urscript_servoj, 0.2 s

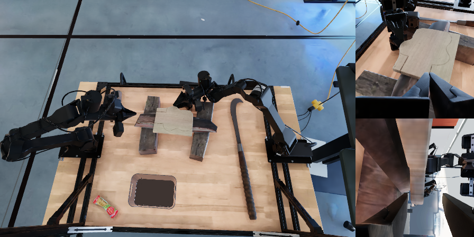R joints -37 140 79 50 -71 -100, 190 50 111, -55 83 -5, -3 4 100, 32. L joints 28 31 30 -27 11 6, 85 223 226, 23 -85 -47, -96 -26 0, 0. Camera -302 25 1027, 42 1 -91, 2 -100 0
servoj([-0.6520, 2.4412, 1.3846, 0.8795, -1.2471, -1.7470]) # right
rq_move(154) # right
servoj([0.4964, 0.5402, 0.5269, -0.4777, 0.1889, 0.0966]) # left
rq_move(255) # left

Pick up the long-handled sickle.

servoj([-0.6807, 2.4059, 1.3866, 0.8543, -1.2244, -1.7339]) # right
